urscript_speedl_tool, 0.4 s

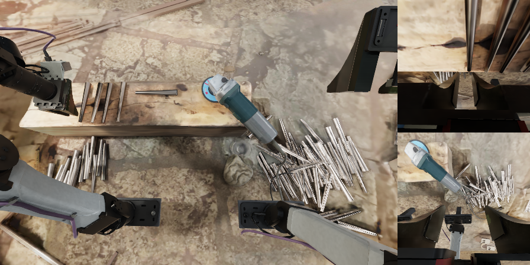R 286 246 154, 3 88 47, 100 -1 -4, 87. L -437 500 211, 0 99 12, 100 0 -2, 27. Camera 703, 0 96 27, 100 0 0

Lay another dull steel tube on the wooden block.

speedl(in_tool([0.000, 0.000, 0.000, 0.00, 0.00, 0.00]), a=5) # right
rq_move(0) # right
speedl(in_tool([-0.192, -0.171, -0.004, 0.00, 0.17, -0.03]), a=5) # left
rq_move(148) # left
